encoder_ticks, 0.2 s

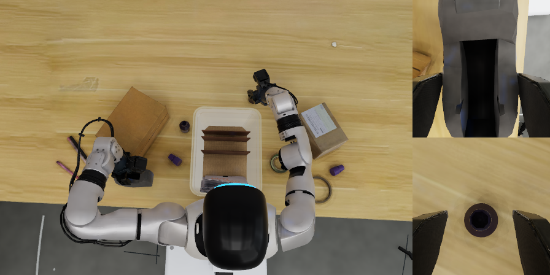R joints -64 -19 27 53 32 58 13, 446 -87 77, 54 24 -81, 41 -91 -1, 45. L joints -37 106 -59 -15 -19 2 -75, 154 285 103, -16 -15 -98, -99 6 16, 50. Camera -42 50 1091, 30 2 -95, 3 -100 -1
1321,1829,2358,2653,2413,2713,2198,45,1632,3257,1374,1880,1827,2075,1197,50

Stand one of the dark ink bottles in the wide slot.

1321,1829,2358,2653,2413,2713,2198,46,1515,3201,1473,1747,1740,2340,1077,35
